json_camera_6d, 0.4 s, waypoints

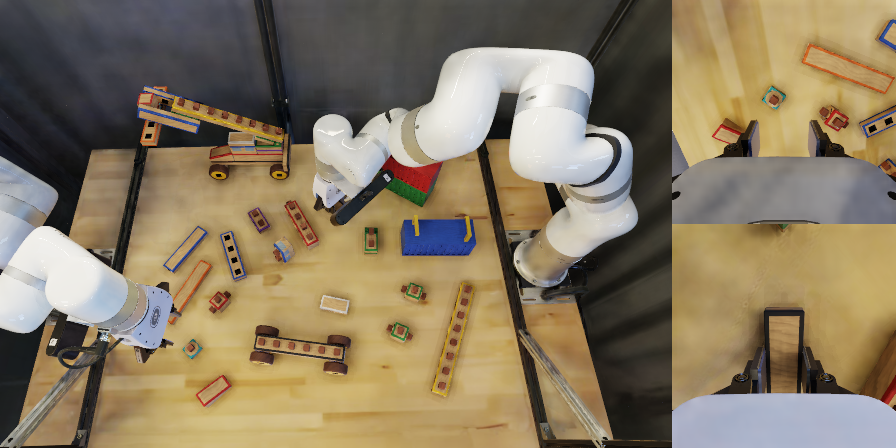R -2 -52 1105, 2 43 90, -70 65 -30, 31. L -323 200 836, 6 42 91, 13 -90 41, 48. Camera 988, -2 -44 -90
{"right": {"position": [-0.002, -0.052, 1.105], "rotation": [0.710, 0.628, -0.318, -0.704, 0.646, -0.296], "gripper": 0.031}, "left": {"position": [-0.323, 0.200, 0.836], "rotation": [-0.990, -0.098, 0.105, 0.132, -0.904, 0.406], "gripper": 0.048}}

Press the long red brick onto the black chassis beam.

{"right": {"position": [0.032, -0.076, 1.025], "rotation": [0.710, 0.628, -0.318, -0.704, 0.645, -0.297], "gripper": 0.019}, "left": {"position": [-0.242, 0.122, 0.899], "rotation": [-0.898, -0.380, 0.220, 0.437, -0.823, 0.363], "gripper": 0.049}}
